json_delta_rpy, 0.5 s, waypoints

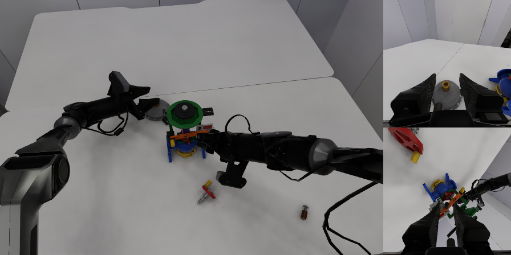R 381 -32 128, 55 52 -65, -3 80 60, 26. L 600 109 88, 48 -85 -24, -87 -49 -1, 50. Camera 14 44 688, 60 -6 -80, -10 -99 0

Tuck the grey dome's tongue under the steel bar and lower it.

{"right": {"position": {"x": 0.0, "y": -0.1, "z": 0.0}, "grip": 0.27}, "left": {"position": {"x": 1.2, "y": 6.3, "z": -16.5}, "rotation": {"roll": -0.3, "pitch": 3.0, "yaw": 0.8}, "grip": 0.51}}
